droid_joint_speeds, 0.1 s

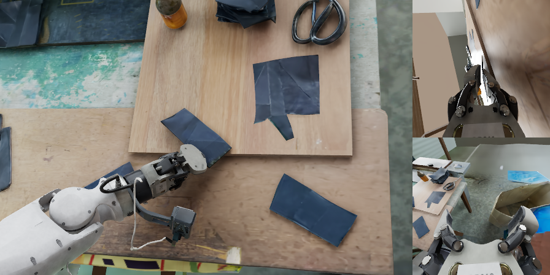R joints -80 -58 121 -131 -35 -8 79, 453 -354 283, 93 23 -28, 24 -97 -1, 126. L joints 20 -21 26 -92 109 28 22, 447 241 34, 54 -77 -33, -19 27 -94, 2. Camera 165 5 885, 34 24 -91, 8 -97 -23

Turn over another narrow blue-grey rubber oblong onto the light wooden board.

[0.00, 0.00, 0.00, 0.00, 0.00, 0.00, 0.00, 0.00, 0.00, 0.00, 0.00, 0.00, 0.00, 0.00, 0.00, 1.00]
